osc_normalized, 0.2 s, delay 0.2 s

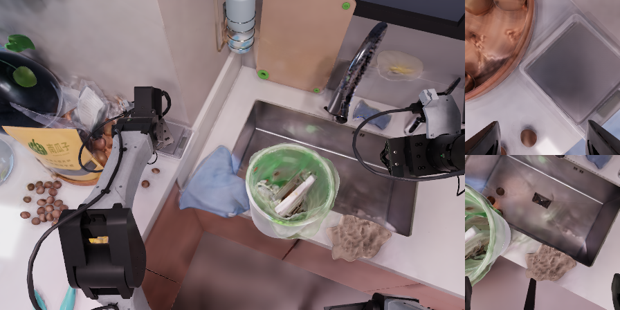R 283 -295 315, 45 -1 -89, 2 -100 2, 98. L 486 252 120, 44 23 -87, 39 -92 -5, 60. Camera 54 56 842, 45 -3 -89, -10 -99 -2

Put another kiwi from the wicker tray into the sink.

[0.000, 0.000, 0.000, 0.000, 0.000, 0.000, -1.00, -0.017, 0.073, -0.006, 0.010, 0.027, 0.103, -0.24]
